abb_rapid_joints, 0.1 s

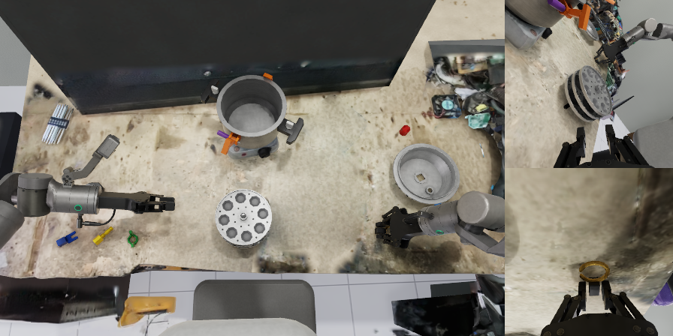R joints -23 110 -8 -115 -137 -8 -43, 294 -298 14, 4 38 -92, -100 9 -1, 20. L joints -84 77 112 -94 -97 33 -63, 336 177 108, 0 -97 -26, -50 -22 84, 26. Camera 146 0 849, 34 0 -94, 0 -100 0
T_ROB_R: MoveAbsJ [-22.8,109.9,-8.5,-115.5,-136.8,-7.6,-43.5], vmax, fine, tool0;
T_ROB_R: g_MoveTo 19.7;
T_ROB_L: MoveAbsJ [-83.8,77.1,111.8,-94.4,-96.7,33.0,-62.6], vmax, fine, tool0;
T_ROB_L: g_MoveTo 26.5;

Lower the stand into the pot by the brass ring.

T_ROB_R: MoveAbsJ [-22.9,110.0,-8.4,-115.6,-136.7,-7.7,-43.3], vmax, fine, tool0;
T_ROB_R: g_MoveTo 0.0;
T_ROB_L: g_MoveTo 25.8;
